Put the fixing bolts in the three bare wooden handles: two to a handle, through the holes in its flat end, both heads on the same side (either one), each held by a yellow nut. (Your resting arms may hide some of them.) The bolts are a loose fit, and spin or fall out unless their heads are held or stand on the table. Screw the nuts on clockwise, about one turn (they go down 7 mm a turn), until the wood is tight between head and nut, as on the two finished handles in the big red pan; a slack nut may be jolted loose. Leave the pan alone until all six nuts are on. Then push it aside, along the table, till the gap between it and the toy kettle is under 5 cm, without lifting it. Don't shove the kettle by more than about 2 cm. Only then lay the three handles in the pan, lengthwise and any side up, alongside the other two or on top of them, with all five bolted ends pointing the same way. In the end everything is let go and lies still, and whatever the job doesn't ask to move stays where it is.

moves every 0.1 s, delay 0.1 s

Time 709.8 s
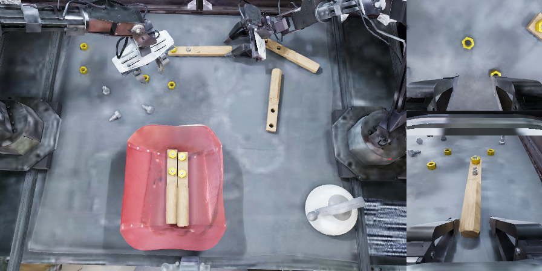C573 R522709379416553491508496400040 L471694352494600500416495445041

hold
hold
hold
hold
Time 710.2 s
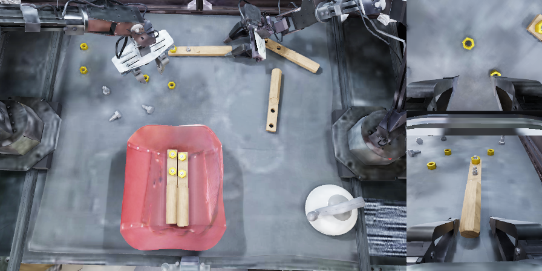C573 R522709379416553491508496400040 L471694352494600500417495445041

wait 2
R500500498 L509501500
R500500497 L517502500
R500500496 L530508500
R500500495 L539514498
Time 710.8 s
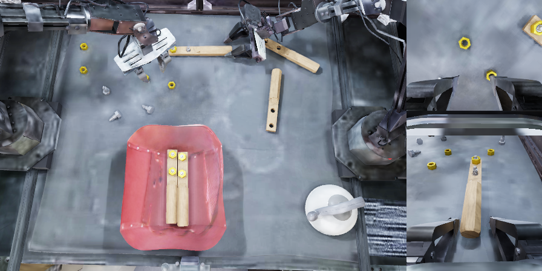C573 R522709378416553491508495400040 L473694353495600500418496443041

R500499497 L531527496
R501498499 L519539495
R500498499 L510536497
L505529497
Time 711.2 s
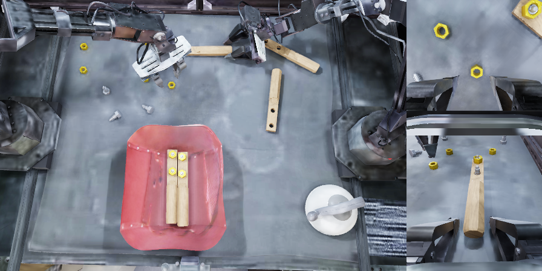C573 R521709377416553490508495400040 L482703353495600501418496444041

R500498500 L502518496
L500511495
L500507495
L500506495
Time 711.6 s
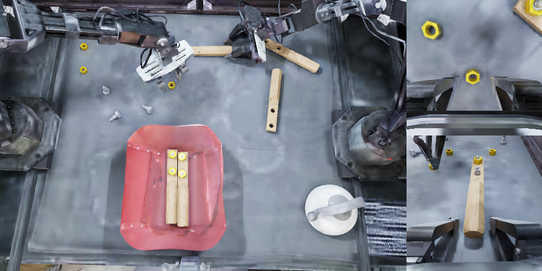C573 R522709377416553491508495400040 L483707353496600501418497443041

L500506495
L499506495
L500504495
L500502497
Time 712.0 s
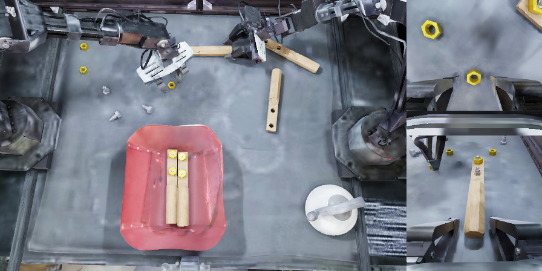C573 R521709377416553491508495400040 L483708353495600500417496444041

hold
hold
hold
hold
L500500500500501500460
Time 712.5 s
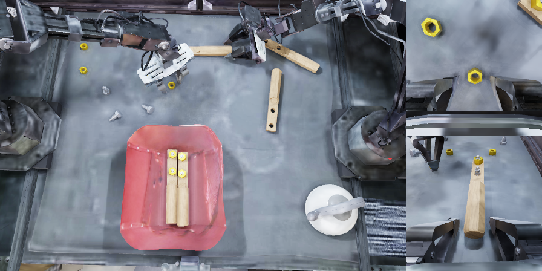C573 R521709377416553491508495400040 L483708352494600500417495444041

L500500500500501500460
L500500500500501500473
L501500500499501500483
L500501500500501500483
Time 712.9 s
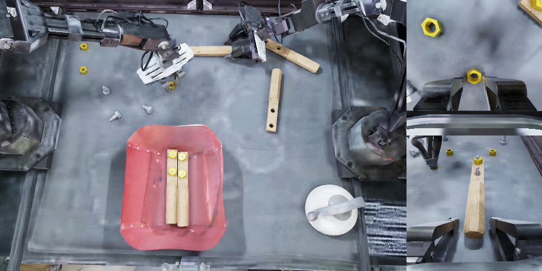C573 R521709377416553491508495400040 L483709352494600500417495445018

L500500500500500500483
L500491500
L500482500
L503457503
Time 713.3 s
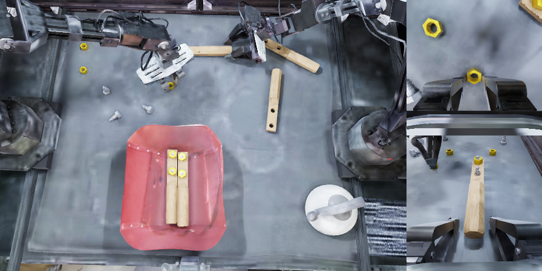C573 R521709377416553491508495400040 L482708352493600500417494445018

L507434506
L518439530501498496490
L525457553501496496490
L529479572501493497490
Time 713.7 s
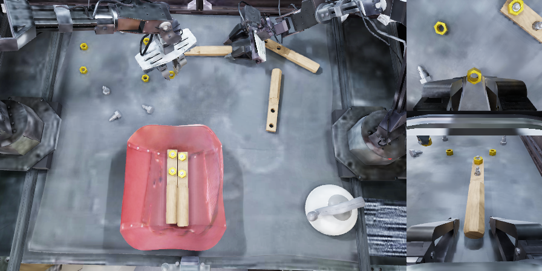C573 R521709377416553491508495400040 L486693355493600499416494445018

L529491578501492498490
L521508556501495498490
L513519535502497498490
L508518516
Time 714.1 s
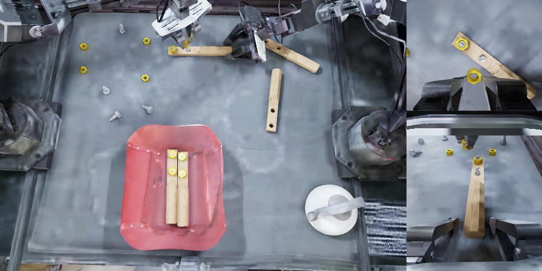C573 R521709377416553491508495400040 L494693376494600499420495440018

L505511508
L503504507
L502502506
L500501505
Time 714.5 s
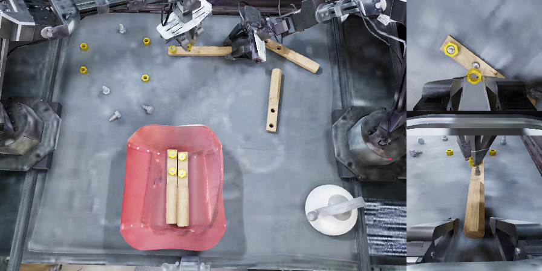C573 R521709377416553491508495400040 L496699378495600500421496439018

L499499505
L499497504
L498497504
L498497504
L498497504
L498497504
L499497503
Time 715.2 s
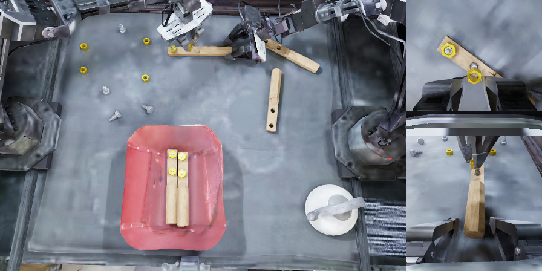C573 R521709377416553491508495400040 L496699379495600500421496439018

L499497502
L500497501
L501496501
L501497500
L501497501
L501497501
L501497501
L500498500
L500498501
L500498500
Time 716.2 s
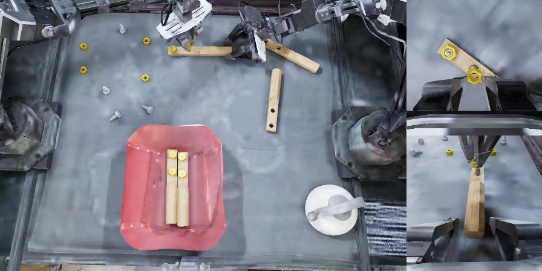C573 R521709377416553491508495400040 L496699379495600500421496439018

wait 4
L500503499
L499507498499500501490
L498509499498492502490
L498510499498485502490
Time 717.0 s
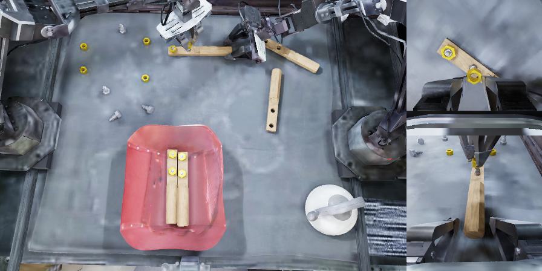C573 R521709377416553491508495400040 L496699380496600501421497438018

L499511499498468502490
L499512500499455502490
L499512500499449502490
L498513500498448502490
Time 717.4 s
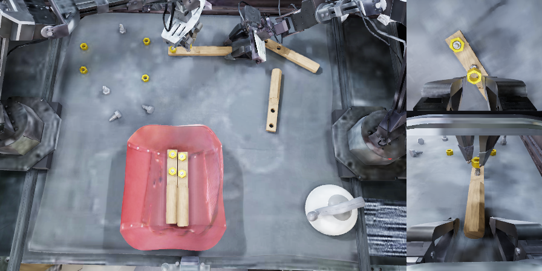C573 R521709377416553491508495400040 L494699380496600498455496411018

L497514499498448503490
L497514499498448503490
L497515499498456503490
L497516498498464503490
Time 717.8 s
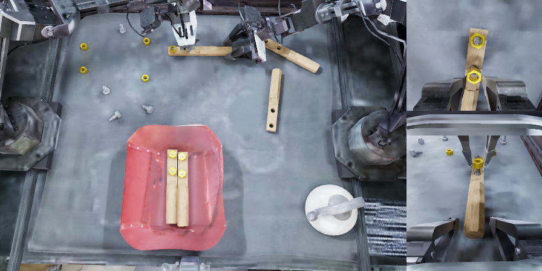C573 R521709377416553491508495400040 L493700379498600494519495402018

L498514498499480503490
L498513497498492503490
L499512496498498502490
L500511496
